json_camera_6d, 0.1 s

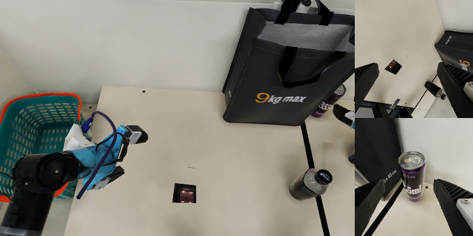R 555 -46 824, -39 -47 79, 91 -33 25, 82. L -116 91 629, 42 2 91, 57 -79 -25, 92. Camera 974, 2 -50 -87
{"right": {"position": [0.555, -0.046, 0.824], "rotation": [-0.139, -0.816, -0.561, 0.909, -0.329, 0.254], "gripper": 0.082}, "left": {"position": [-0.116, 0.091, 0.629], "rotation": [-0.705, -0.619, 0.346, 0.568, -0.785, -0.245], "gripper": 0.092}}

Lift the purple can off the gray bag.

{"right": {"position": [0.562, -0.052, 0.827], "rotation": [-0.142, -0.794, -0.591, 0.910, -0.340, 0.238], "gripper": 0.082}, "left": {"position": [-0.109, 0.087, 0.629], "rotation": [-0.710, -0.597, 0.373, 0.543, -0.801, -0.250], "gripper": 0.092}}
